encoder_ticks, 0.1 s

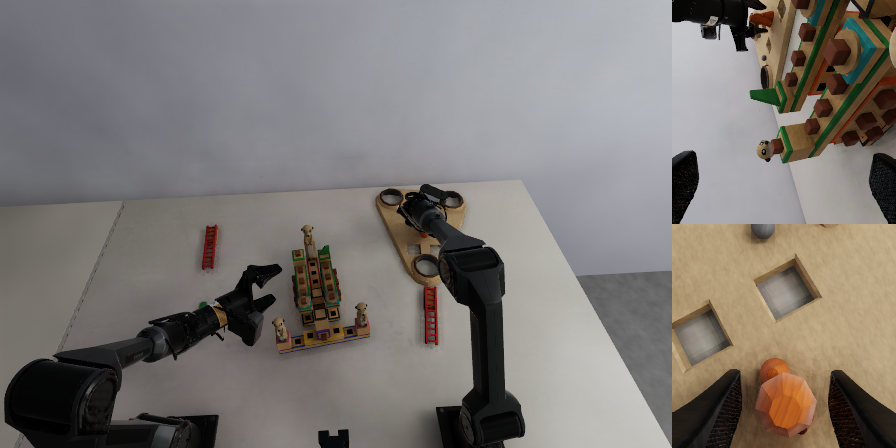R joints 8 135 -102 -32 45 64, 543 -306 43, 42 -29 -86, -59 -81 -1, 49. L joints -11 86 -20 51 -47 65, 294 120 168, 62 -70 -36, -23 27 -93, 99. Camera -96 -35 887, 62 0 -79, -3 -100 -3
2142,3585,892,1688,2555,2779,49,1923,3027,1818,2626,1508,2783,99

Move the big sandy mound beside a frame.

2142,3585,892,1688,2556,2779,45,1923,3027,1818,2626,1508,2783,99
